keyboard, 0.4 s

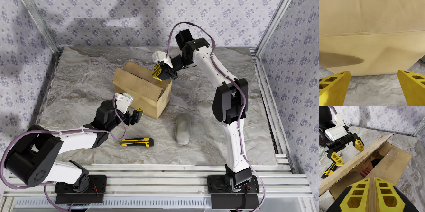R -18 718 573, -84 52 -13, -19 -7 98, 5. L -122 814 480, 47 42 77, 85 1 -52, 80. Camera 923, 0 86 51, 100 0 0

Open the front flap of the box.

R> a1 f2 s1 x1 L> d2 w2 x1
